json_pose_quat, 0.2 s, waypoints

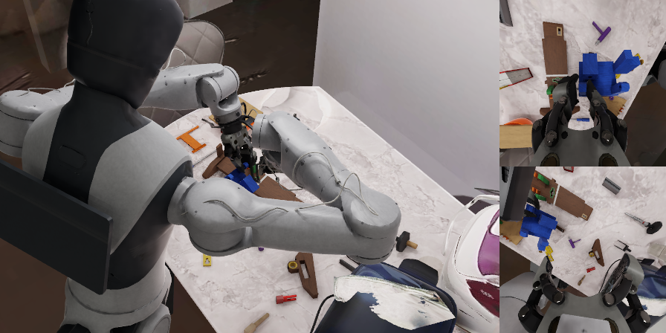R 360 -211 246, 37 7 -93, 28 -96 4, 121. L 410 -59 157, -16 -42 -89, -98 14 11, 13. Camera -613 -669 1398, 60 35 -72, 50 -87 0
{"right": {"position": [0.360, -0.211, 0.246], "rotation": [0.006, -0.971, -0.143, -0.191], "gripper": 0.121}, "left": {"position": [0.410, -0.059, 0.157], "rotation": [0.205, 0.646, -0.727, 0.106], "gripper": 0.013}}

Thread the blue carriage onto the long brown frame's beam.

{"left": {"position": [0.437, -0.077, 0.179], "rotation": [0.175, 0.655, -0.728, 0.102], "gripper": 0.000}}
